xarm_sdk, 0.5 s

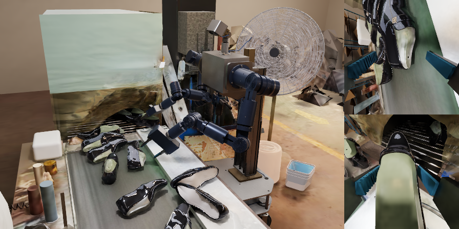R 446 -253 89, 56 -57 -60, -77 -63 -12, 64. L 545 193 63, 56 -49 -67, -68 18 -71, 92. Camera 948 1678 836, -32 -88 -34, -94 34 0
right.set_servo_cartesian([445.9, -252.9, 89.4, -168.7, -52.6, -59.7])
right.set_gripper_position(587)
left.set_servo_cartesian([545.1, 192.8, 62.9, -133.5, -13.1, -118.6])
left.set_gripper_position(850)

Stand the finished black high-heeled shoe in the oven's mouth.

right.set_servo_cartesian([472.7, -347.2, 80.4, -169.2, -53.4, -80.9])
right.set_gripper_position(205)
